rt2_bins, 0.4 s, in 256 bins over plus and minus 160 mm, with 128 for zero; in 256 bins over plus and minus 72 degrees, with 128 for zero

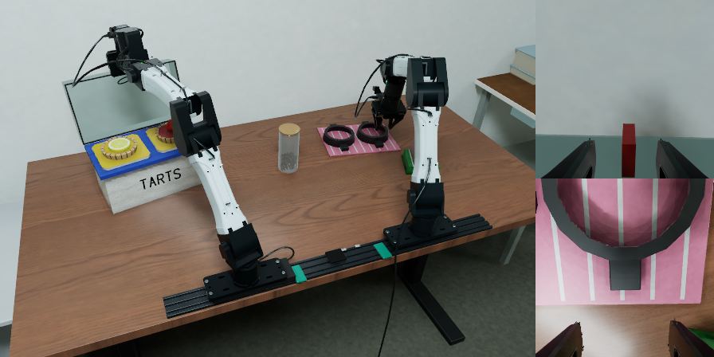R 436 -385 94, 17 -3 -99, -18 -98 0, 48. L 636 430 379, 96 20 -18, 20 -98 -1, 37. Camera -728 453 922, 75 -27 -61, -33 -94 0

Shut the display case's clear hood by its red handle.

0 128 128 128 128 128 128 119 144 133 117 128 128 129 159
